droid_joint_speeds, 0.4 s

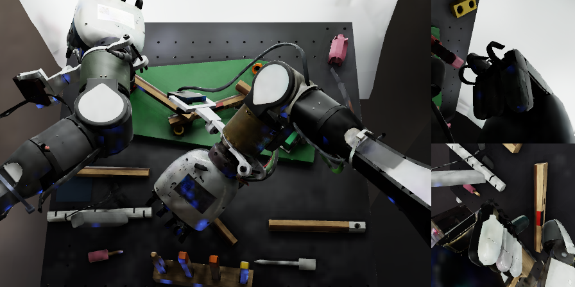R joints -17 -98 100 -117 81 -12, 392 9 32, -25 -23 -94, 61 -79 3, 21, tips 41 94 65, 43 47 71, 23 74 2, 36 73 -13, 47 71 -29. L joints 14 -80 79 83 50 -9, 592 137 120, 23 -9 -97, 97 10 22, 28, tips 35 -99 76, 32 -43 79, 25 -73 17, 41 -70 5, 56 -67 -8. Camera 153 -24 854, 38 1 -93, -4 -100 -3

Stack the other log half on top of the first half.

[0.01, -0.01, 0.00, -0.02, 0.01, 0.00, 0.72, 0.000, 0.000, 0.000, 0.000, 0.000, 0.000, 0.000, 0.000, 0.000, 0.000, 0.000, 0.000, 0.000, 0.000, 0.000, 0.08, -0.03, 0.24, -0.10, 0.16, -0.57, 0.61, 0.000, -0.003, 0.001, 0.000, 0.002, 0.001, 0.000, 0.000, 0.000, 0.000, 0.000, 0.000, 0.000, 0.000, 0.000]
